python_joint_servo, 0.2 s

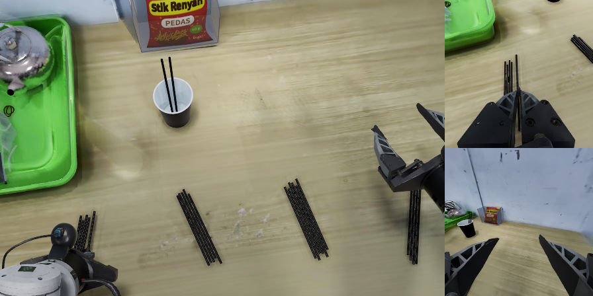R joints -105 -82 117 -112 2 23 42, 465 -298 190, 92 27 -28, 28 -96 1, 82. L joints 45 -18 -2 -117 -97 23 38, 354 232 30, 41 -10 -91, -22 -98 1, 3. Camera 163 22 980, 35 -5 -94, -13 -99 0
right.servo_j([-1.831, -1.423, 2.044, -1.959, 0.033, 0.398, 0.736])
right.gripper.move(0.082)
left.servo_j([0.790, -0.309, -0.042, -2.046, -1.691, 0.406, 0.671])
left.gripper.move(0.003)

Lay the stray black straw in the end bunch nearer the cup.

left.servo_j([0.801, -0.308, -0.030, -2.038, -1.663, 0.396, 0.658])
left.gripper.move(0.000)
